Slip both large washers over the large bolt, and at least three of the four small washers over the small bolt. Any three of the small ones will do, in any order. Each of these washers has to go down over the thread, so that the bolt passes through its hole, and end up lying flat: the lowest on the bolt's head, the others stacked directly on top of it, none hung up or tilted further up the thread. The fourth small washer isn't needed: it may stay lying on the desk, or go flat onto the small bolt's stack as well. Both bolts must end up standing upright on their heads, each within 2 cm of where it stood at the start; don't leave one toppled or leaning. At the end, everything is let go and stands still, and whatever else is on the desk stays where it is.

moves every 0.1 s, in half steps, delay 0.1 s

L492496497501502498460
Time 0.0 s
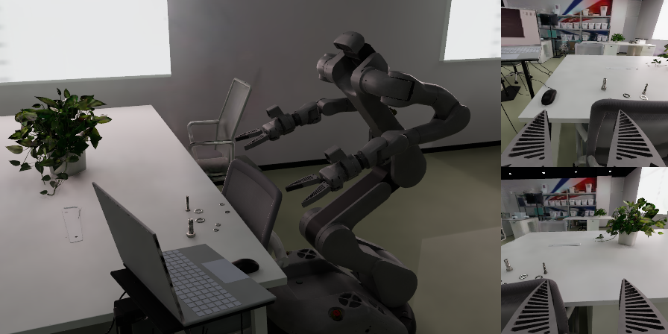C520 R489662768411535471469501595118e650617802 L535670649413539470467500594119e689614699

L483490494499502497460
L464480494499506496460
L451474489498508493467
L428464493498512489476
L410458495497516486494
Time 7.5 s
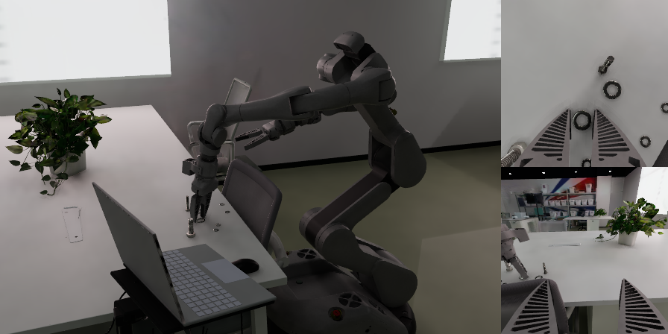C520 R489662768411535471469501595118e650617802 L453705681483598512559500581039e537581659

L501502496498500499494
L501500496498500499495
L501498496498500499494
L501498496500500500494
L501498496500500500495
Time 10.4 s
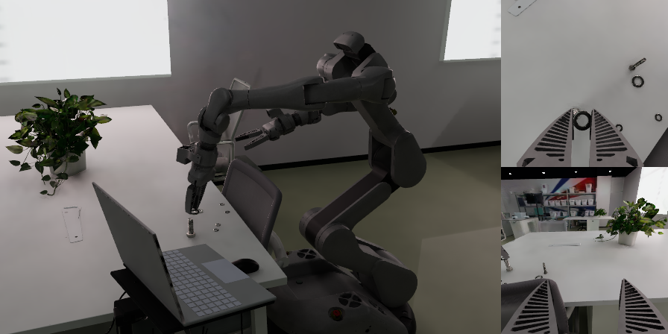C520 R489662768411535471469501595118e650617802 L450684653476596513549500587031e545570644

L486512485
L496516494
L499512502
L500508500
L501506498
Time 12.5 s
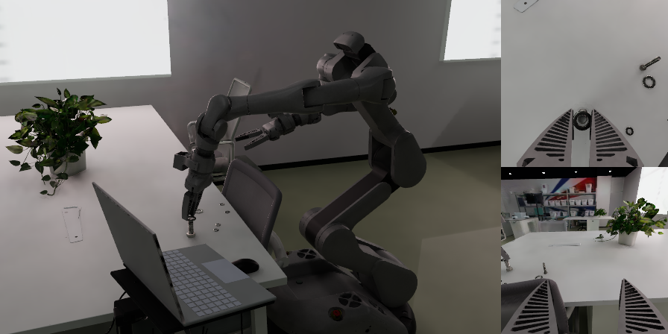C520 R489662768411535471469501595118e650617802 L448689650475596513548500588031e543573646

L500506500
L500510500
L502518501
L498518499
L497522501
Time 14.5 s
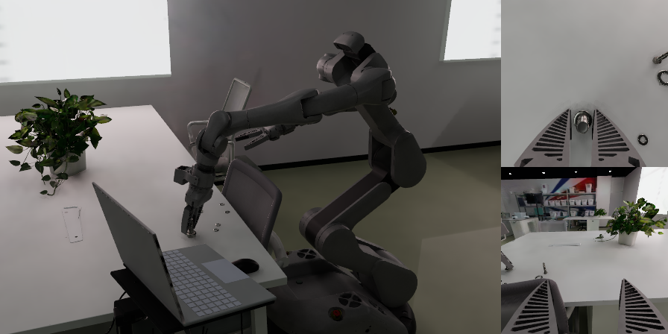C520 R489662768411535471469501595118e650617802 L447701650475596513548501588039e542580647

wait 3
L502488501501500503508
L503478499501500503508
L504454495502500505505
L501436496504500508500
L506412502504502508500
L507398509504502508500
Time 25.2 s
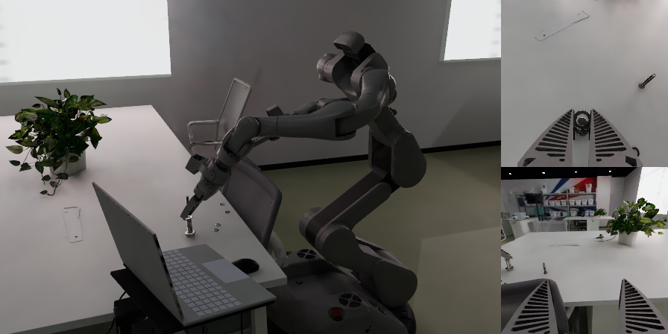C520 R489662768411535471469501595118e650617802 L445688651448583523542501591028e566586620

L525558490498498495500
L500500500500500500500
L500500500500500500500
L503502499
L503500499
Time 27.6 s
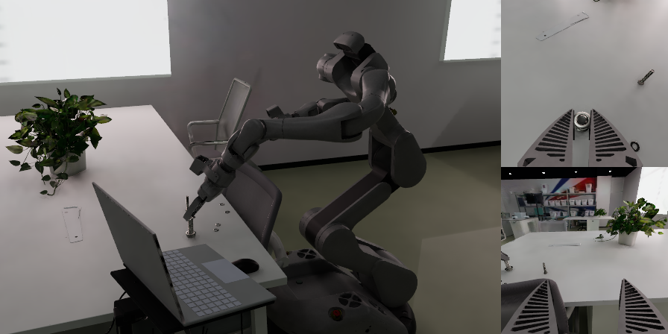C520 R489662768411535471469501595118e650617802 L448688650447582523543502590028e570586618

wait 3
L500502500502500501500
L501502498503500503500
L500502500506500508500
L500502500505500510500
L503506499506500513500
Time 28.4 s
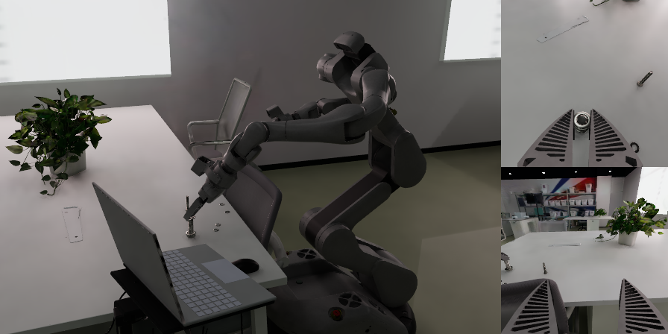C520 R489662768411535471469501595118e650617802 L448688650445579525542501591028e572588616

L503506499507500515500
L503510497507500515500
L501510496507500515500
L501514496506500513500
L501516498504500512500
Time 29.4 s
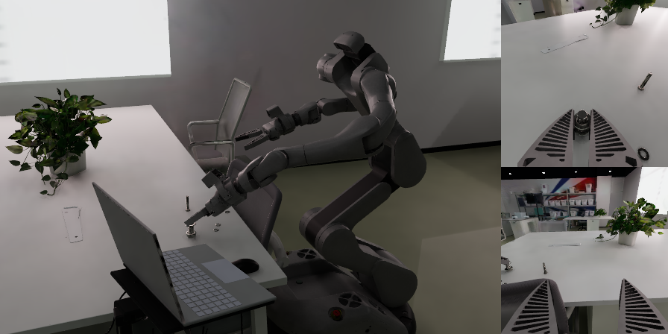C520 R489662768411535471469501595118e650617802 L448694650431566531542501591028e582596613

L498522499
L500520500
L499518502
L499514502
L499510502
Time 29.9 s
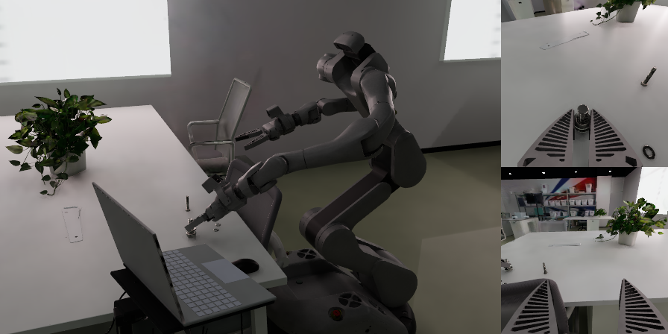C520 R489662768411535471469501595118e650617802 L448698650431566531541501591028e581598614

L499506502500502500514
L499506502500502500511
L499504502500502500507
hold
hold
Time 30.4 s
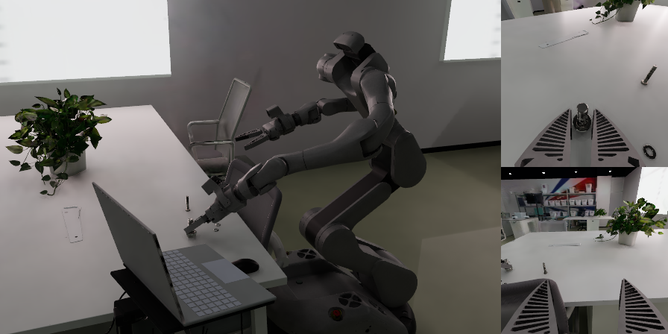C520 R489662768411535471469501595118e650617802 L448699650432566531542500591038e580599614

hold
hold
hold
R492498497500498500460 L506492496500500500509
R483496494503498499460 L513484492500500500509
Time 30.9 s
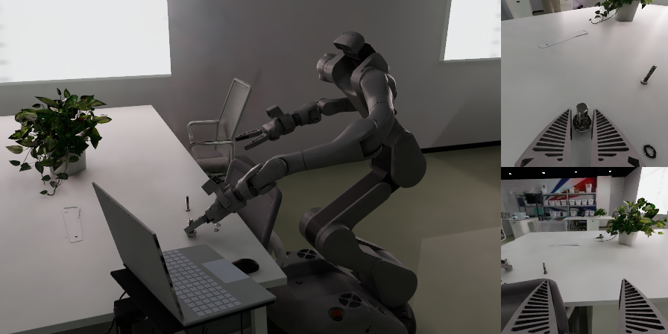C520 R489662769411535470469501595109e649618803 L448699650432566532542500591040e581598614

R468490482505494498460 L527468484500500500506
R456484476506492496460 L538458477
R444480454508486494460 L554446462
R435478438511482493482 L566440451
R437476422515478495500 L575438440
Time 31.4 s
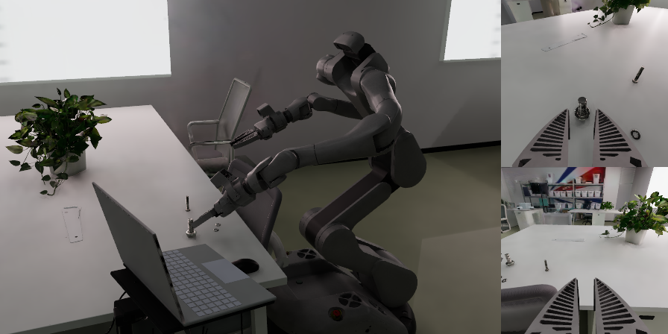C520 R481662763416542467462497593026e634637805 L457690645432566532543500590046e591593610

R440476413517478495500e270634501 L579438435
R452482402515476493500 L574446435
R457486406515472501500 L569452438
R473490446515484495500e299496598 L539470463
R482500445519486488500e263468593 L528474470
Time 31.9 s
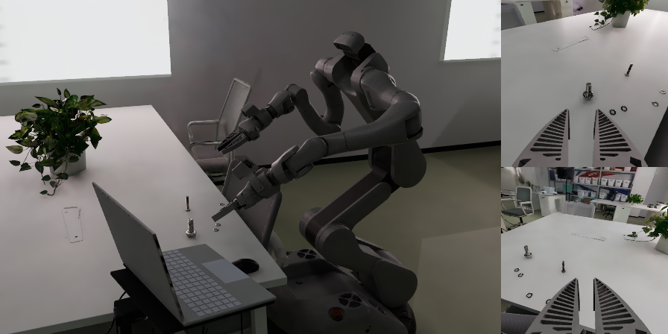C520 R470661741426550455444490582025e590660809 L474679632432566532543500590046e609583608

R481506436526484482500e228442583 L522478480
R481504453525486483500e260436578 L523478476
R480510438532478482500e225370614 L532494477e547534512
R475516427537474479500e203320612 L557530482501496492500e548538513
R465528432543474479500e207300571 L564548489501498490500e540530512
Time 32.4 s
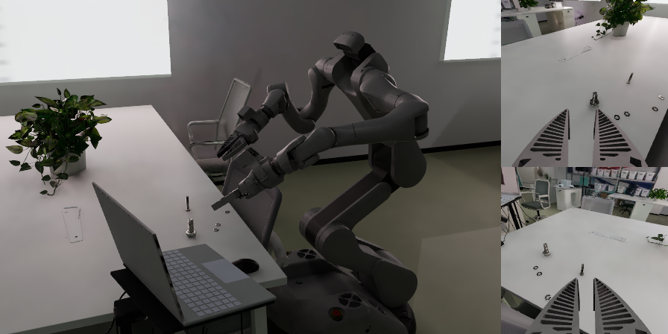C520 R473663722437557447431490572025e560655818 L475666626429563531543504590046e615582609

R444534454549480481500e240312513 L558550493502498488500e531522509
R432530459546482485500e289348450 L547556500504498489500
R434524440541478487500e327382402 L528544504503500491500
R446516419536472488500e359406371 L508512501
R464508400529468489500e391424355
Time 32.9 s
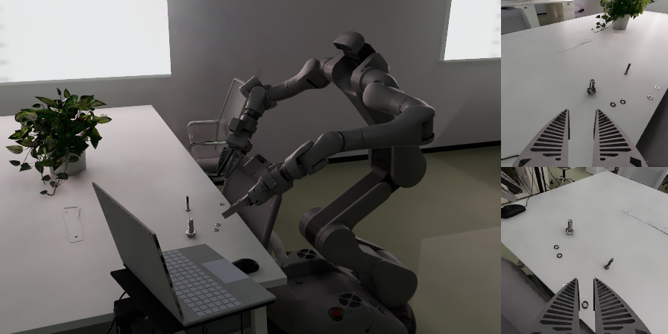C520 R473674707458578453416487553025e521633818 L482672625431566531542501591046e620586610

R480502395522468491500 Le508522501
R494520404520470490500 Le510528501
R505534410522468487500 L513522507
R498530412522470487500e464400387
R495530420521470488500e478400384 L495488496
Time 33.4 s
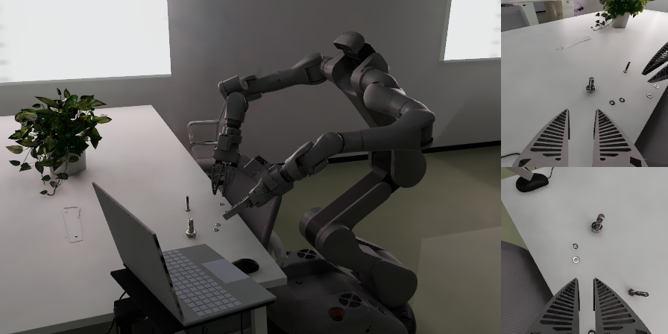C520 R472686685483593466403490523025e503615785 L483674625432566532543500590046e621590611

R493528419519472490500e494404379 L494490498e512538502
R491524429516474491500e507420386 Le512546502
R489518436513478494500e523440389 L509520505
R491506448510484497500 L501502496
R495506460507488498500 L498490493
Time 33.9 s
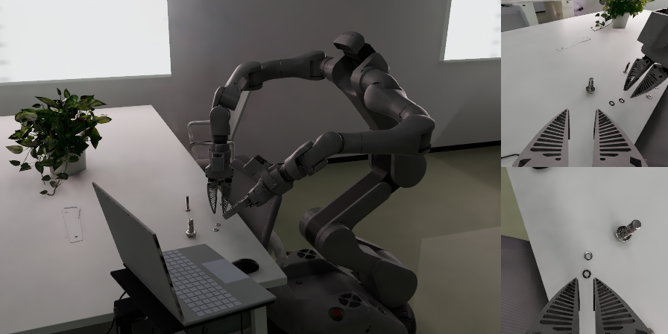C520 R472696672499598479400499503025e503599761 L483674626432566532543500590046e622594611

R499506474503492499500 L498492495e511544504
R500504483502494501500 Le511552506
R498502495 L504510508
R497500497
R496498501 L499494496
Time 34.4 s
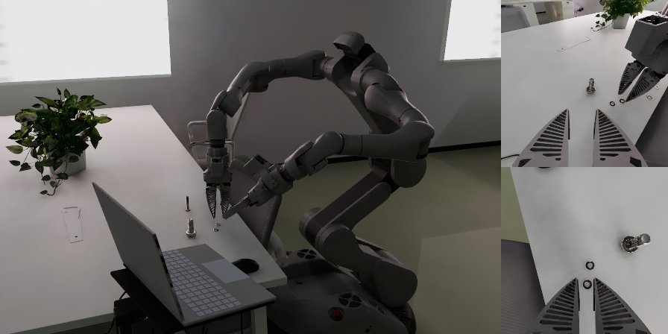C520 R472697668501598482400501497025e507597752 L483673625432566532543500590046e622599611

R496500501 L499494497
hold
hold
hold
hold
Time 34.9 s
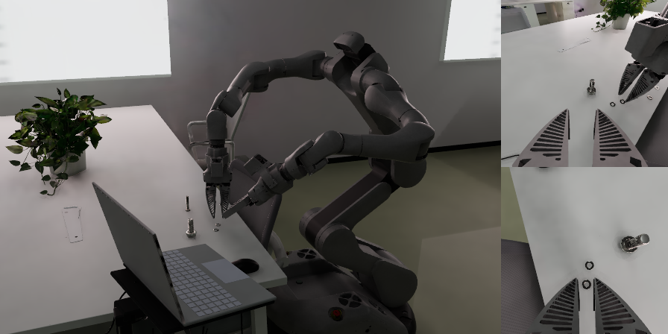C520 R472697668501598482400500497025e507597752 L482672625432566532542501591046e623600611

hold
hold
R498506499
R498512499
R503520499
R504526499
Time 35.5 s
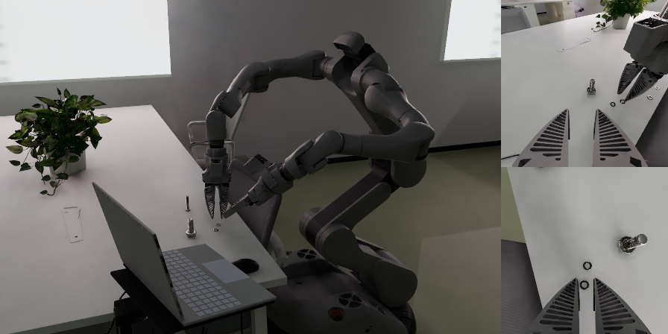C520 R471698667500598482400499497025e508598751 L482672625432566531542501591046e623600611

R504524499
R504522499
R504520501
R504518501
R504514501
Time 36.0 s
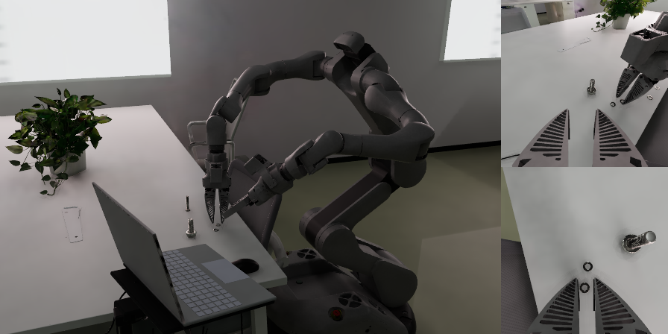C520 R471703667500598482400499497025e509600750 L482672625432566531542501591046e623600611

R504512501
R504510501
R504508501
R504506501
R504506501
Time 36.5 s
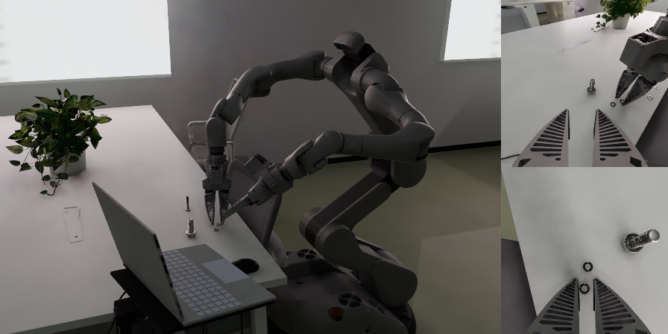C520 R471704667500598482400500497025e509601750 L482672625432566531542501591046e623600611

R504504501
R502504501
hold
hold
R502502501
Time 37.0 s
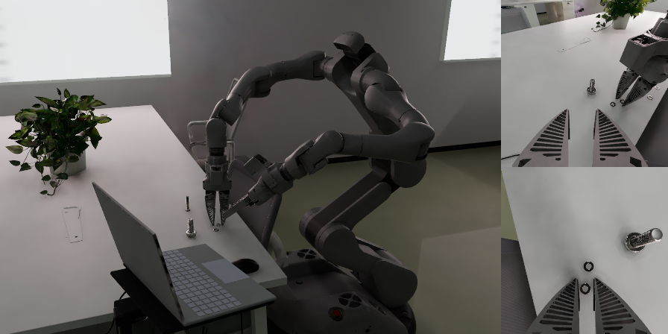C520 R471705667500598482400500497025e509602750 L482672625432566531542501591046e623600611

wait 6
R503502499
hold
hold
hold
hold
hold
R501502498
hold
hold
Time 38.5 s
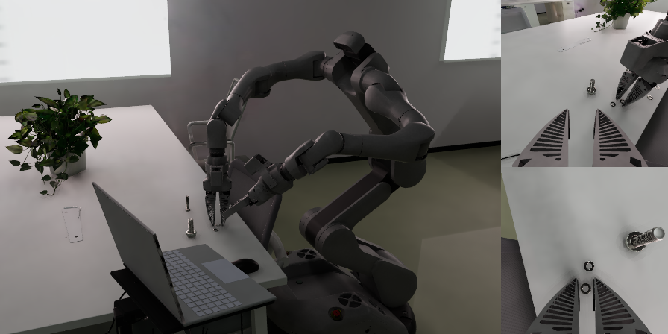C520 R471705667500598482400500497025e509602750 L482672625432566531542501591046e623600611

hold
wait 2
R501502498498500499495
R501502498498500499495
R502502501498500499495
R502500501500500500495
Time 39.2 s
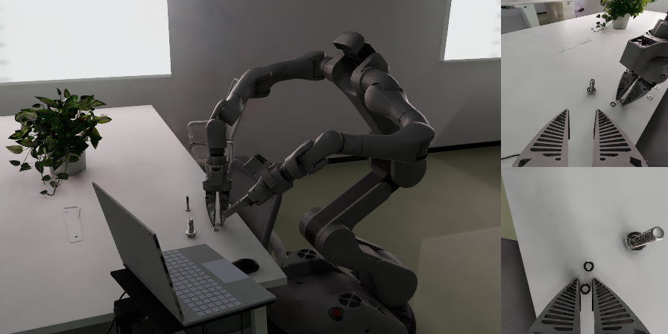C520 R471705667500598482400500497020e509602750 L482672625432566531542501591046e623600611

R502500501501500498495
R500500500501500498495
R497502501500500500495
R497500501499500502495
R497500501499500502495
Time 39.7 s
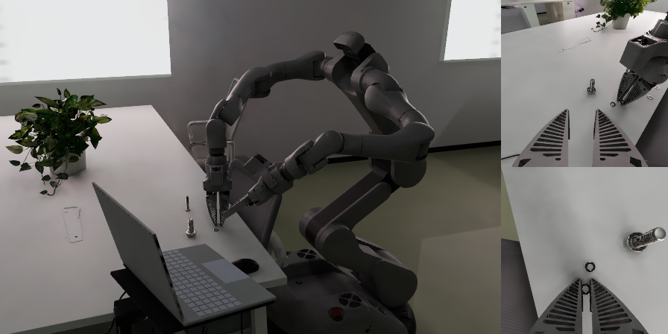C520 R472705667501598481400500497013e509602750 L482672625432566531542501591046e623600611

R499500502501500498495
R502500501501500498495
R498500499500500500508
hold
hold
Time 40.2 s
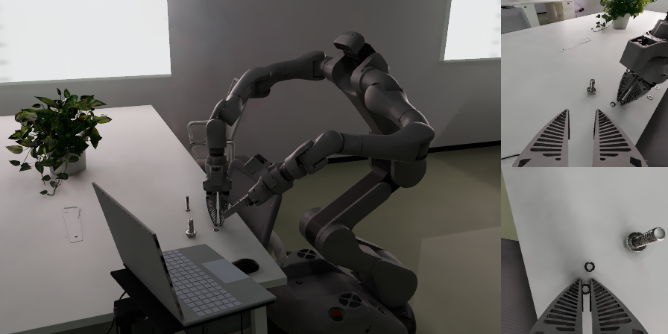C520 R472705667501598481400500497013e509602751 L482672625432566531542501591046e623600611

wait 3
R500494500
R499488502497502501500
R493478508495504502500
R488470515494504500500
R478466526491506501500
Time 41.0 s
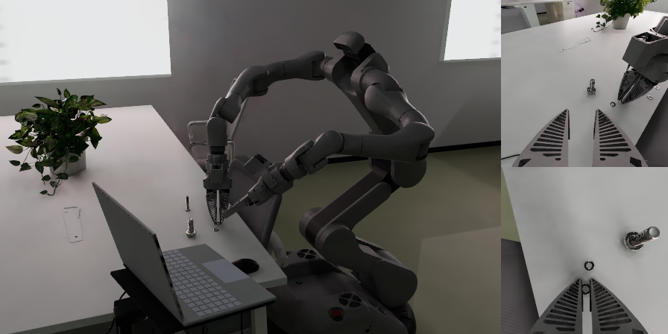C520 R471703668500598479400500498013e506601755 L482672625432566531542501591046e623600611

R471462534489508502500
R464466547489510500500
R461470550489510500500
R459472549487510502500
R462472548487510502500
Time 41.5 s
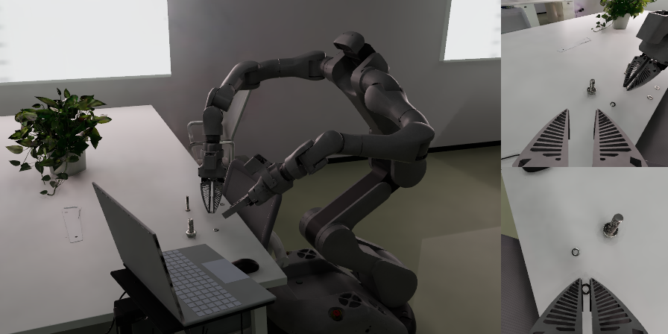C520 R464696677498596471400499505013e500599772 L482672625432566531542501591046e623600611

R463478550487512500500
R463480549487510500500
R462482548487510502500
R460482547487510502500
R462484548485510499500
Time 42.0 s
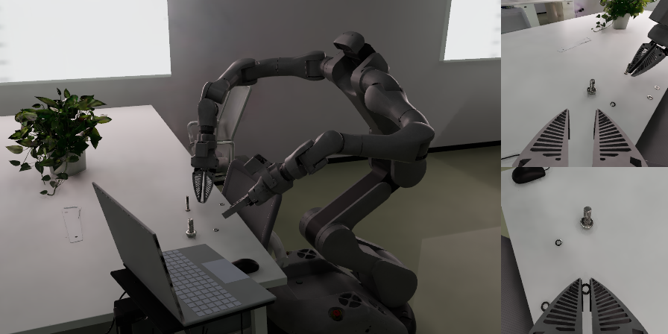C520 R455692689494592461401499513013e498599791 L482672625432566531542501591046e623600611

R462484548485510499500
R463486544487510502500
R464488540489508502500
R469492533491506501500
R473494528493506502500e511514527
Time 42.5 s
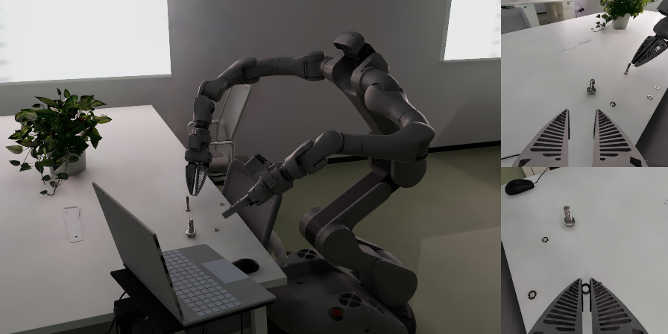C520 R446689699490587452402500520013e501601806 L482672625432566531542501591046e623600611

R478496520495504502500e510516519
R486504516496502499500
R492502506
R489498500
R494498498
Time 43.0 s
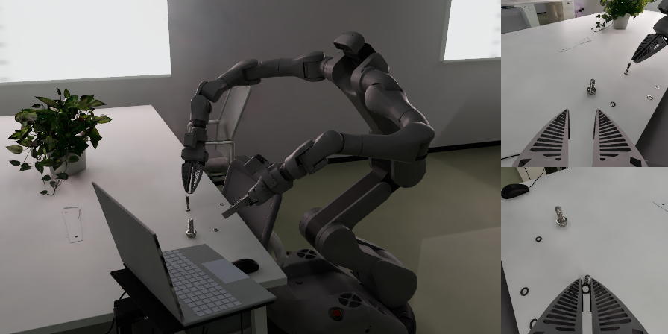C520 R442689703489586450403501523013e502603810 L482672625432566531542501591046e623600611

R497498497
R499496497
R499496497
R499496497
R499498497
R499498497
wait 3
R499500497499502502500
R498500495
R503502492
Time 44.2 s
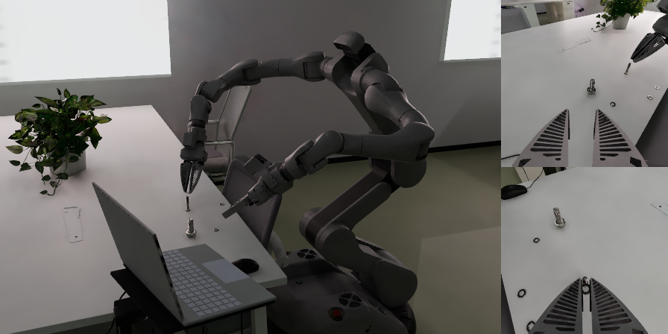C520 R441689703488585449403500523013e502603809 L482672625432566531542501591046e623600611

R499502491
R499502491
R499502491
R499502491
R499502491
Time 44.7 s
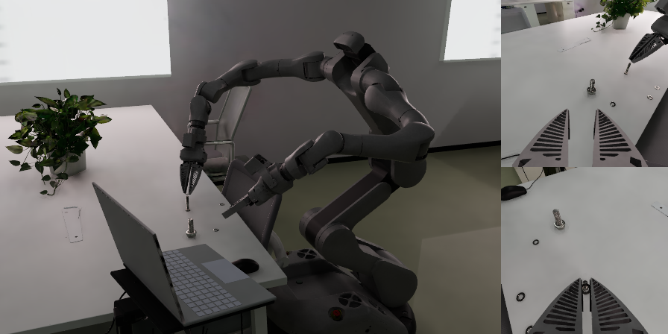C520 R441689701488585449403500523013e502603808 L482672625432566531542501591046e623600611

R501502492
R501502492
R499504496
R501502498
hold
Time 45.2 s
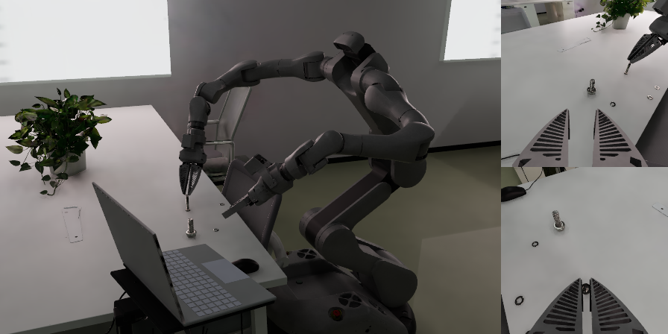C520 R440689699488585449403500523013e501604806 L482672625432566531542501591046e623600611

hold
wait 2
R501502498
R501504496
R499502497
R499502497
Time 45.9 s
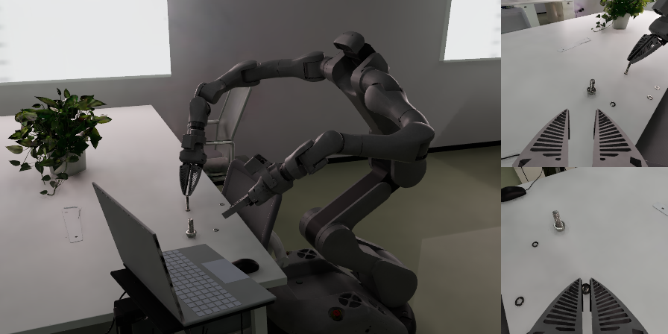C520 R441689699488585449403500523013e501604806 L482672625432566531542501591046e623600611

hold
R499500496
R498500495
R498502495
hold
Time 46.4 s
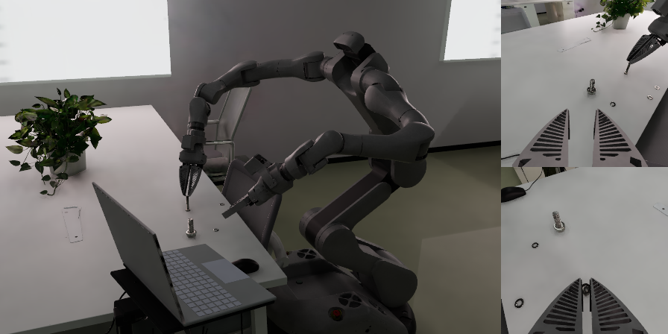C520 R441690698488585449403500523013e501604805 L482672625432566531542501591046e623600611

hold
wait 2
R498500499503500499500
R496502499505500498500
R498502499510500497500
R497504501513500498500
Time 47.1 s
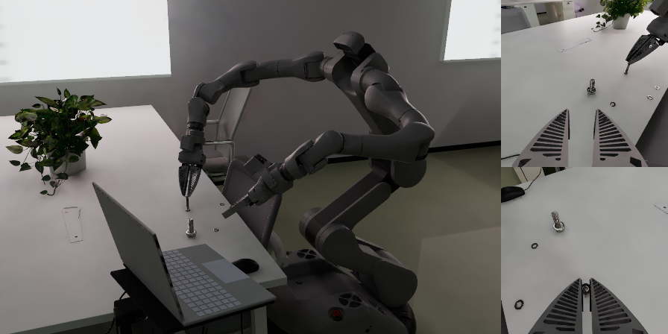C520 R440690697489586451403501524013e500603802 L482672625432566531542501591046e623600611

R499506502518498498500
R499506502520498497500
R499508504518500496500
R497508501518500498500
R495510502515498499500
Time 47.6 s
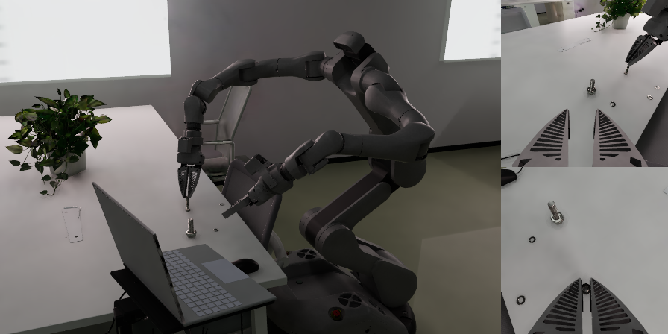C520 R441691697492593463403501524013e498600790 L482672625432566531542501591046e623600611

R498508499511498500500
R497508503509500499500
R496510505508500501500
R496510505506500500500
R496512505506500500500
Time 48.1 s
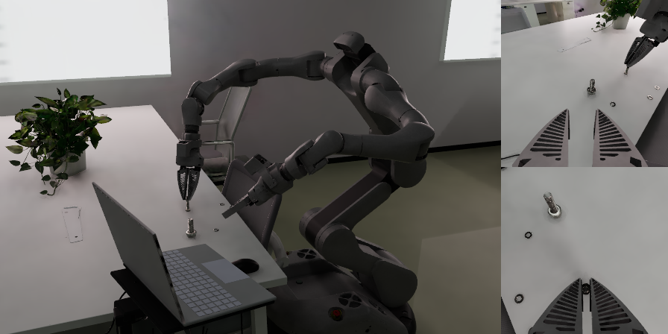C520 R441694697494595470403501524013e498599782 L482672625432566531542501591046e623600611

R495510507
R498510506
R497512508504500499500
R497516508506500500500
R499512504
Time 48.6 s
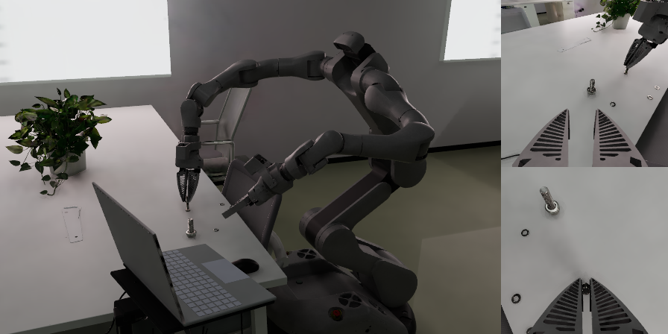C520 R440696697494596472403501524013e498599779 L482672625432566531542501591046e623600611

R499512504
R497516508
R500514506
R498510506502498501514
R496506505502498501508
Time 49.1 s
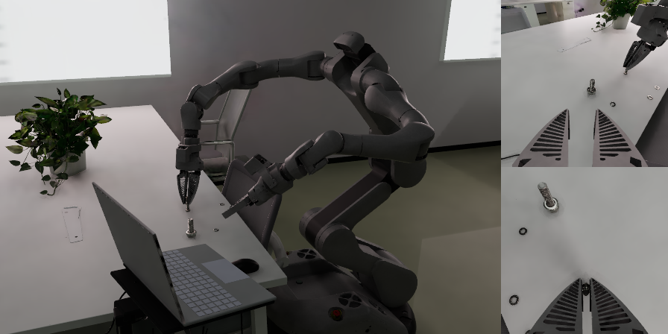C520 R441698697494596473403501524015e499600778 L482672625432566531542501591046e623600611

R498504506
R498504506
R498504506
R496502505
hold
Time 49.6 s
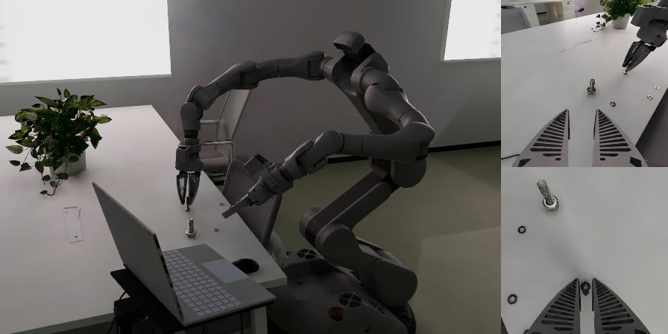C520 R440698697494596474403501523021e499600777 L482672625432566531542501591046e623600611

hold
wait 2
R499486502500496500506
R501474503502490501506
R501446504502484501505
R502424505504480501500
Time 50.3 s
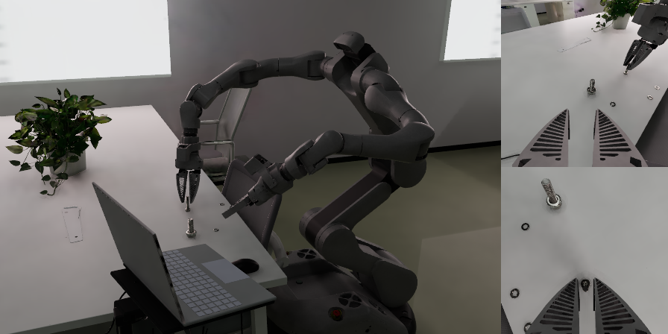C520 R441696699496597475402501519025e498598778 L482672625432566531542501591046e623600611

R532420501504476501500
R565426496504472501500
R598480493504470501500
R615526488504472501500
R615554486504476499500e503534516
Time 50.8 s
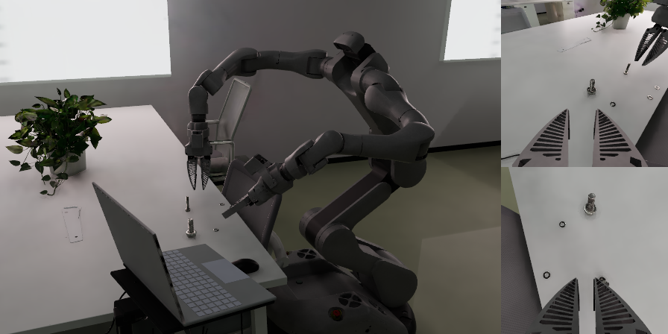C520 R455684698500598478400499495026e496589783 L482672625432566531542501591046e623600611

R605560485503478497500e503542503
R584562492505482498500
R567554492503486499500
R546548495503488499500
R535542498503490499500
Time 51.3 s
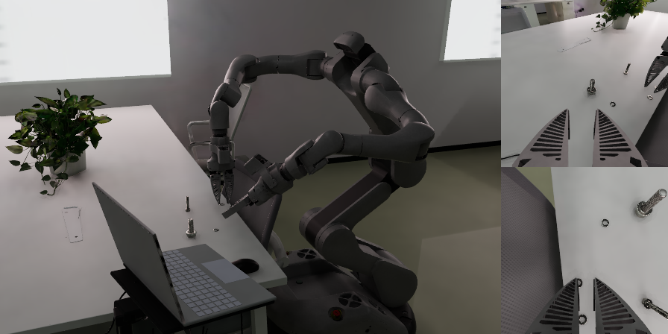C520 R476697695504598481402500479026e497595784 L482672625432566531542501591046e623600611

R520528497502494501500
R511518498
R504510499
R504506501
R502504501
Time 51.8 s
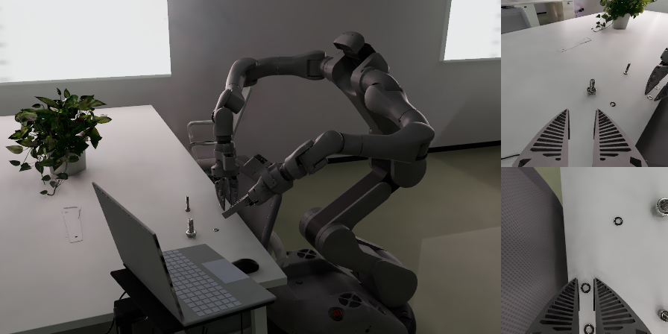C520 R479702694504598482403500476026e498598783 L482672625432566531542501591046e623600611

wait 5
R499504502
R499508502
R499510502
R497510501
R498508499
R498506499
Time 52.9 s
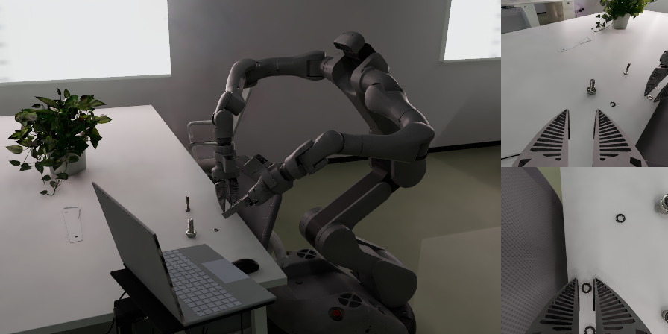C520 R479704695504598483403500475026e498599783 L482672625432566531542501591046e623600611

R499504497
R498504499
hold
R498502499
hold
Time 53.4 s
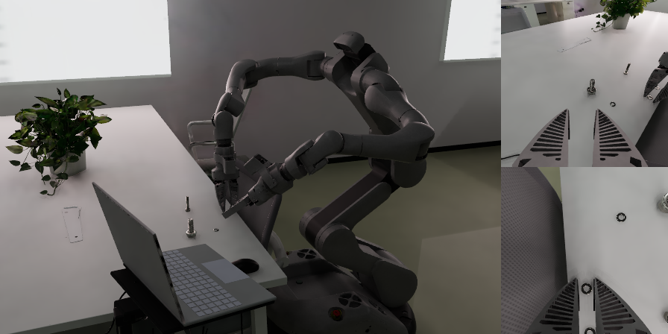C520 R479705695504598483403500475026e498600783 L482672625432566531542501591046e623600611

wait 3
R498500499498500499495
R499500497498500499495
R500500500500500500495
R500500500500500500495
R500500500500500500495
R500500500500500500495
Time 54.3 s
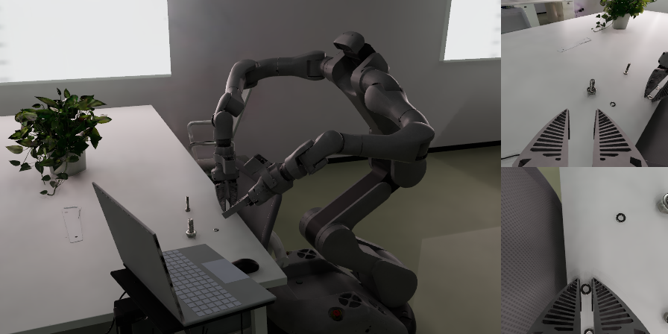C520 R479705694504598482403500475018e498600784 L482672625432566531542501591046e623600611

R500500500500500500495
R500500500500500500495
R500500500500500500495
R500500500500500500495
R500500500500500500495
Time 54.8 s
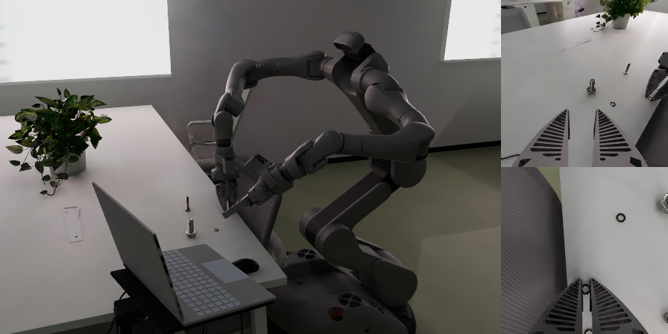C520 R479705694504598482403500475013e498600784 L482672625432566531542501591046e623600611

R500500500500500500508
hold
hold
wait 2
R497492501498502499500
R497486501496504499500
